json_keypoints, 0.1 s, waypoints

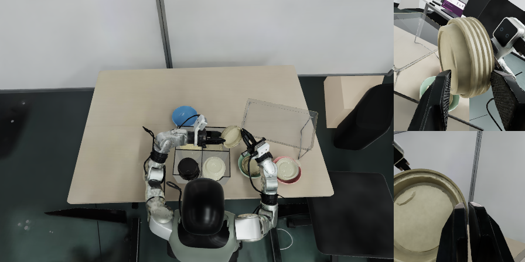R 347 -138 277, 72 58 37, 59 -80 12, 4. L 319 -58 277, 10 -99 -10, -87 -14 47, 37. Camera -122 11 1078, 50 3 -86, 5 -100 -1
{"right": {"points": [260.7, -208.3, 232.4, 340.4, -128.6, 275.3, 354.4, -147.7, 278.2]}, "left": {"points": [306.6, 61.3, 288.6, 294.4, -61.4, 290.4, 343.9, -53.6, 263.8]}}

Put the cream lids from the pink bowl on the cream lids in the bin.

{"right": {"points": [259.8, -207.6, 233.2, 336.3, -122.8, 274.5, 358.2, -153.1, 278.9]}, "left": {"points": [306.7, 61.5, 286.6, 309.5, -58.7, 280.1, 326.9, -56.1, 270.5]}}
